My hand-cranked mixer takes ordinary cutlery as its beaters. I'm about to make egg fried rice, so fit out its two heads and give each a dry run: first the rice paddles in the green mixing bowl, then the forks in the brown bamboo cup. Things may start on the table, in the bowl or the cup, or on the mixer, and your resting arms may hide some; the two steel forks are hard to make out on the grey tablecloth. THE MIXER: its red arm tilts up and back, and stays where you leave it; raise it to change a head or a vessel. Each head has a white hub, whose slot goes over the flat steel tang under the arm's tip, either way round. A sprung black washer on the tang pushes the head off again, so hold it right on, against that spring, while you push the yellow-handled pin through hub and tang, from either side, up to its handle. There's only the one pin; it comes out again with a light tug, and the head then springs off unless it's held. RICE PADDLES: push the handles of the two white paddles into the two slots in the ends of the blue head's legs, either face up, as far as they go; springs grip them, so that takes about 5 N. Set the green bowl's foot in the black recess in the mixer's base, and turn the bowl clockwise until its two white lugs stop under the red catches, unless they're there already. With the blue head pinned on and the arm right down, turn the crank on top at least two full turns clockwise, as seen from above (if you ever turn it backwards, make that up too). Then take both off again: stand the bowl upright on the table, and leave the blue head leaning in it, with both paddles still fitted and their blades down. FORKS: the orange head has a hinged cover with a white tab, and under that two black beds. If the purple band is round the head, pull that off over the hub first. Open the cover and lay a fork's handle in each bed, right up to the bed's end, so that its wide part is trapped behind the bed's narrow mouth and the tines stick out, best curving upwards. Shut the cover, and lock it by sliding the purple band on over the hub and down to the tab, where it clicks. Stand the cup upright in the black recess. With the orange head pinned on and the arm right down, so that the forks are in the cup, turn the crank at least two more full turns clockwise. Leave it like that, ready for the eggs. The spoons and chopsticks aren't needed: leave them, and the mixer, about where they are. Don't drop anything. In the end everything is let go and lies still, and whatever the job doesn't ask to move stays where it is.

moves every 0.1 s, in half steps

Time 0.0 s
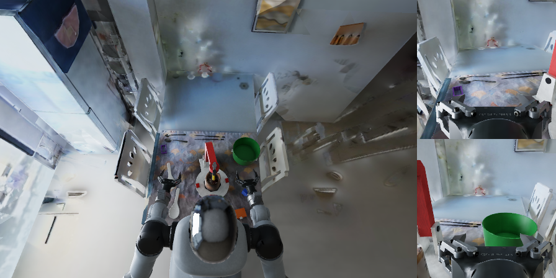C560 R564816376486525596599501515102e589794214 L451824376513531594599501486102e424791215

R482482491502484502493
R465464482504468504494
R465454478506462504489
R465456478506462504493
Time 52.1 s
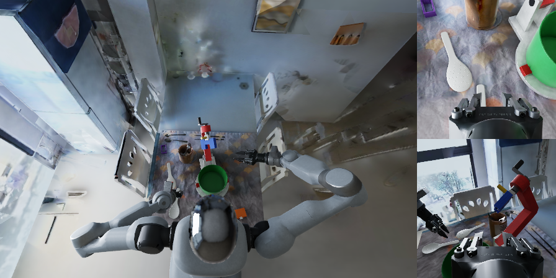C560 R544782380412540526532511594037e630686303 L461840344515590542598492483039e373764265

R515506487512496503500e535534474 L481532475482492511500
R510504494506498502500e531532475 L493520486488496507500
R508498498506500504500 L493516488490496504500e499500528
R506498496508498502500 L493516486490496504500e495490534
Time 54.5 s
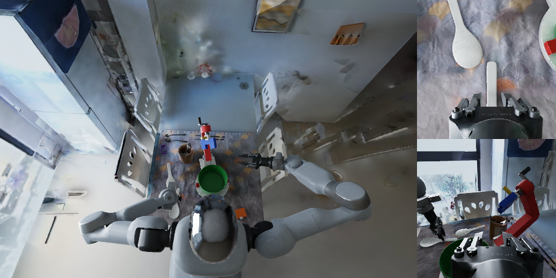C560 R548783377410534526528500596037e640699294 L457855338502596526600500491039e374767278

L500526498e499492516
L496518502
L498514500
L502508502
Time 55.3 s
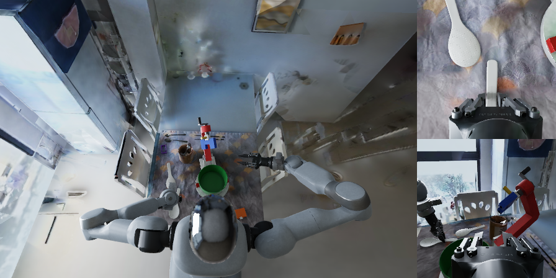C560 R548783377410534526528500596037e640699294 L457858338503596526600500491023e374765281

L494504498500500502477
L496504498500500500477
L496504498498500500477
L496490498
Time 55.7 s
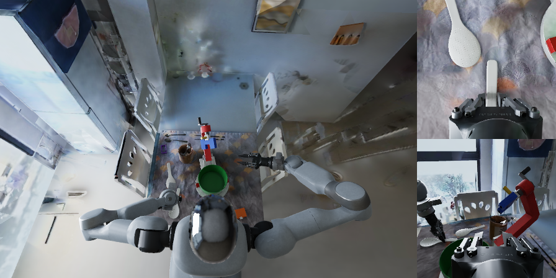C560 R548783377410534526528500596037e640699294 L457858338503597526600500491023e374765281

L496476498
L500478500
L506488502
L504496500
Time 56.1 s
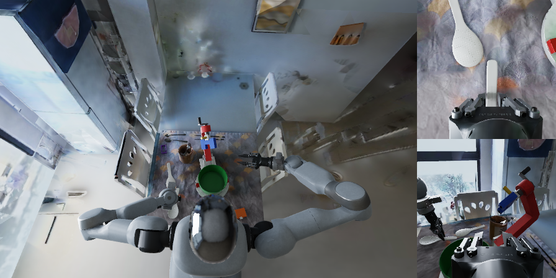C560 R548783377410534526528500596037e640699294 L456856338502597526600500492023e374764281

L504496500
L504496500
L504496500
hold
hold
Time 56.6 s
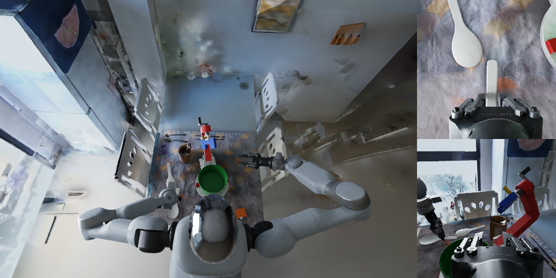C560 R548783377410534526528500596037e640699294 L456856338502597526600500491023e373763281

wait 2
L506456504502500500490
L510412508502500498490
L540404534509502486490
L562424553515502477490
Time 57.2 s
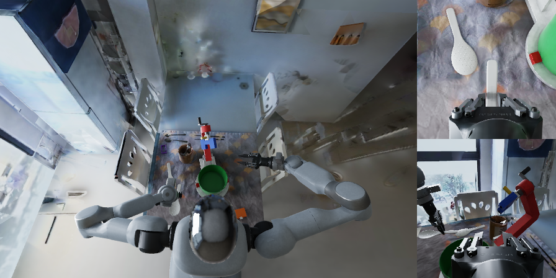C560 R548783377410534526528500596037e640699294 L461841341508595529599494491023e372760283

L573438559515500473490
L577440561517500471490e505502520
L581442559517500471490e507506518
L578444553517498473490
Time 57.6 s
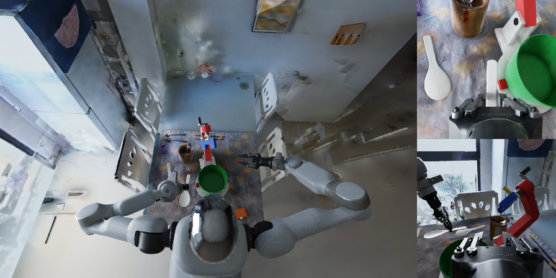C560 R548783377410534526528500596037e640699294 L477829353527588539596475489023e373761286

L584442550519496471490
L584440548521496471490
L586440542521496469490
L586444538521496469490
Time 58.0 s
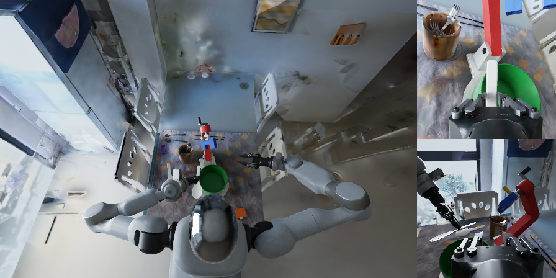C560 R548784377410534526528500596037e640699294 L494817363543574552589457487023e377769289

L575454531519496473490
L565462521515496477490e534556499
L555470518513496481490e532552497
L555468522513496479490
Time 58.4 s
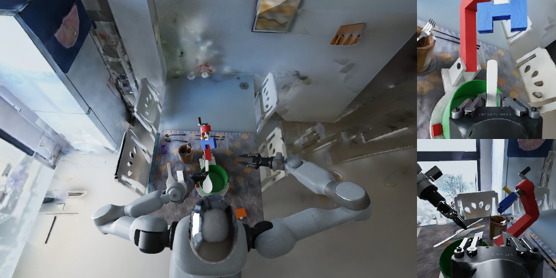C560 R548784377410534526528500596037e640699294 L507808368552559562582445483023e383778289

L555470522513496479490
L549474518511496483490
L530488509506498490490
L523472531506498490490
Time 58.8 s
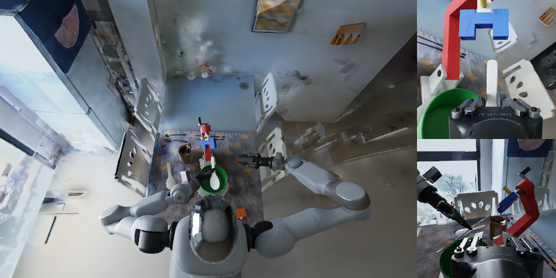C560 R548784377410534526528500596037e640699294 L515804370556550566577439481023e388784289

L523452559509496488490
L514462547508496492490
L503492518
L500502504
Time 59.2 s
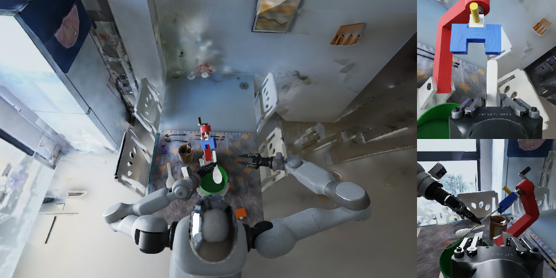C560 R548784377410534526528500596037e640699294 L518798377558544569574436479023e391787293

hold
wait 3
L500498506498502500490
L501494512
L499490516
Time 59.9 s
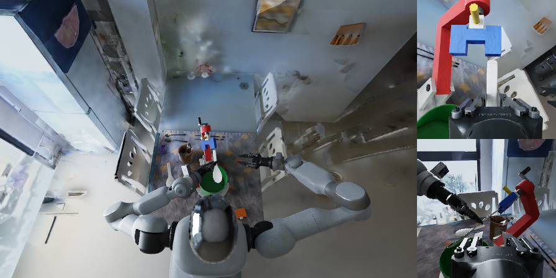C560 R548784377410534526528500596037e640699294 L518797379558545568573435480023e392786294

L499494512
L498494510
L498494510
L498494508
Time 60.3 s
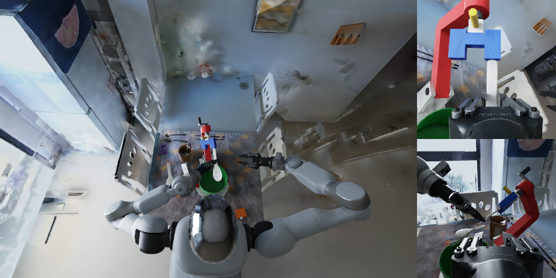C560 R548784377410534526528500596037e640699294 L518796381558544568573435479023e392786295

L496496508
L496494510
L497492512
L498496508
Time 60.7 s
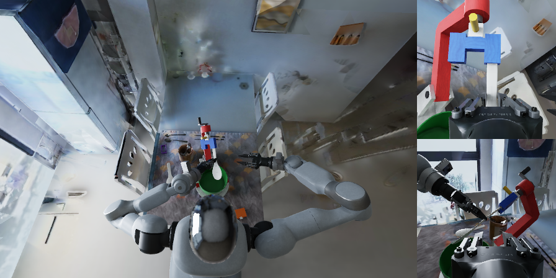C560 R548784377410534526528500596037e640699294 L518795383558544568573435479023e392786296

hold
hold
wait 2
L497492516
L495482532
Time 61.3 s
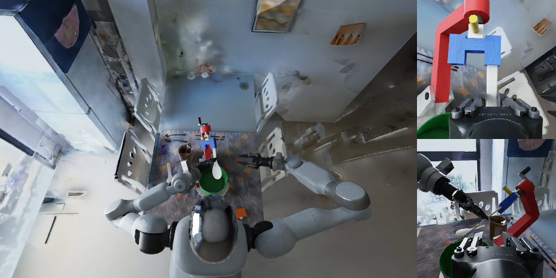C560 R548784377410534526528500596037e640699294 L518794384559545568573435479023e393786297

L492476542
L490478542
L488480539
L491482530
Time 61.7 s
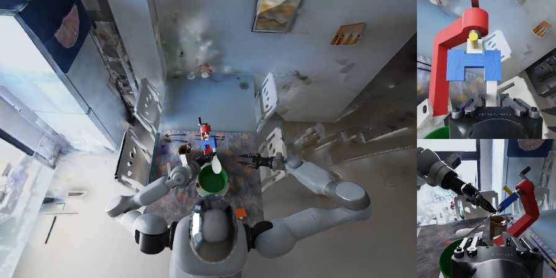C560 R548784377410534526528500596037e640699294 L517790391559545567573435479023e394785302

L493486524
L493488520
L495492516
L495492514
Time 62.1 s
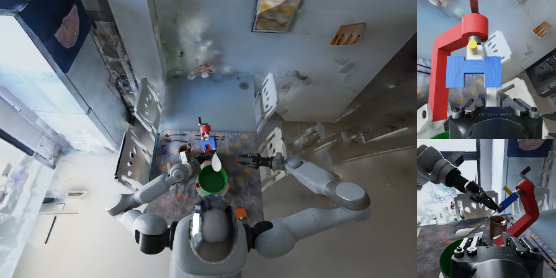C560 R548784377410534526528500596037e640699294 L516789393559545567573435479023e394784303

L495492512
L492492510
L492492510502498498519
L492492510502498498519
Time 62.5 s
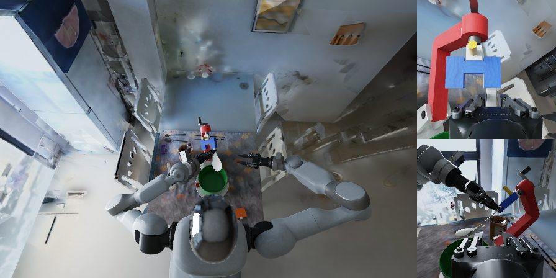C560 R548784377410534526528500596037e640699294 L516788394559545567573435479030e394784303

L492492510502498500517
L496500502500498500506
hold
hold
